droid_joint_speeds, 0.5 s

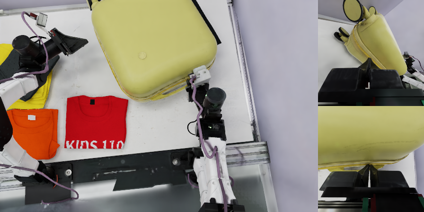R joints -10 52 22 7 -22 -11, 304 -297 128, 90 23 -36, 26 -97 3, 0. L joints -8 120 70 44 48 -47, 496 93 159, 56 -82 -7, -48 -40 78, 0. Camera 66 -159 885, 20 -2 -98, -10 -100 0

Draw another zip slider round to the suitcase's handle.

[0.03, -0.02, -0.01, 0.00, 0.03, 0.01, 1.00, 0.09, 0.43, 0.61, -0.01, 0.11, -0.58, 1.00]
